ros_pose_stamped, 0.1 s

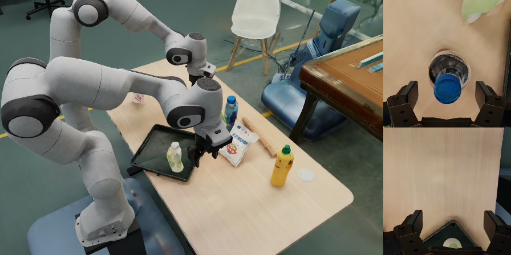R 345 -337 270, 0 0 -100, -100 -7 0, 66. L 554 115 158, 0 -1 -100, -73 -68 0, 62. Camera -35 -959 1121, 33 64 -69, 88 -47 0
right_pose: {position: {x: 0.3450, y: -0.3369, z: 0.2696}, orientation: {x: -0.733, y: 0.681, z: 0.000, w: 0.001}}
right_gripper: {position: 0.0660}
left_pose: {position: {x: 0.5542, y: 0.1154, z: 0.1583}, orientation: {x: 0.917, y: -0.399, z: 0.002, w: 0.002}}
left_gripper: {position: 0.0617}

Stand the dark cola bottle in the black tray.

right_pose: {position: {x: 0.3455, y: -0.3342, z: 0.2697}, orientation: {x: -0.735, y: 0.678, z: 0.001, w: 0.000}}
right_gripper: {position: 0.0657}
left_pose: {position: {x: 0.5544, y: 0.1153, z: 0.1581}, orientation: {x: 0.917, y: -0.399, z: 0.002, w: 0.002}}
left_gripper: {position: 0.0616}
